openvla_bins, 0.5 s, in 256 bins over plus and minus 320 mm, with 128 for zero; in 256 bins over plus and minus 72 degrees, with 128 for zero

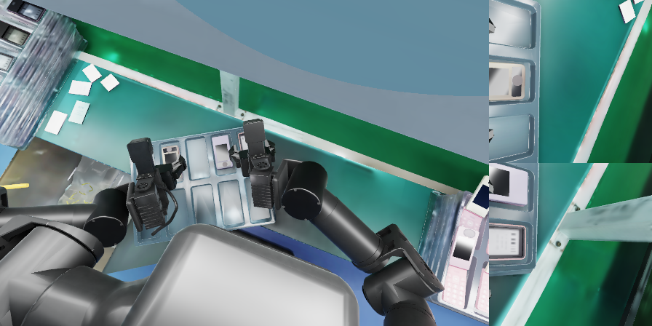R 17 -48 775, -11 -45 88, 99 -17 4, 84. L -229 -5 771, -11 -46 88, 98 -17 4, 84. Camera 850, 0 -22 -98

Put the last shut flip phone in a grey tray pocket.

128 128 128 128 128 128 203 128 128 127 128 128 128 204
